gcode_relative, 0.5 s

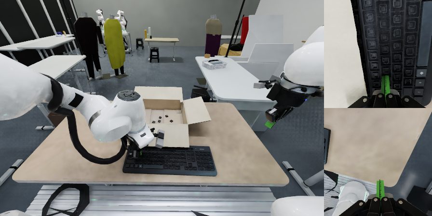R 314 -474 214, 0 0 -100, 34 -94 0, 0. L 294 82 29, 6 0 -100, -100 3 -6, 0. Camera -53 -23 574, 79 -1 -61, 0 -100 2

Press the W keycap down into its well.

T1 G91 G1 X0.0 Y0.0 Z0.0 A0.0 B0.0 C0.0 S0.4
T2 G91 G1 X9.2 Y-6.9 Z34.2 A0.0 B0.0 C5.1 S25.0
